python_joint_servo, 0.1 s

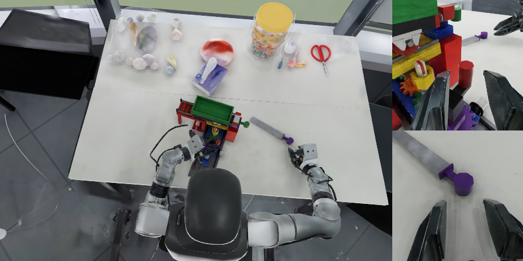R joints -31 -81 64 24 85 -16 23, 324 -330 31, 82 23 -52, 28 -96 3, 35. L joints -16 10 -8 -21 -2 29 -47, 292 -16 100, 49 -86 -17, -87 -50 -1, 32. Camera -41 37 993, 39 2 -92, 9 -100 2
right.servo_j([-0.540, -1.410, 1.110, 0.423, 1.482, -0.288, 0.395])
right.gripper.move(0.035)
left.servo_j([-0.276, 0.179, -0.133, -0.358, -0.043, 0.500, -0.817])
left.gripper.move(0.032)

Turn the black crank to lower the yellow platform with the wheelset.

left.servo_j([-0.294, 0.164, -0.146, -0.322, -0.034, 0.492, -0.804])
left.gripper.move(0.031)
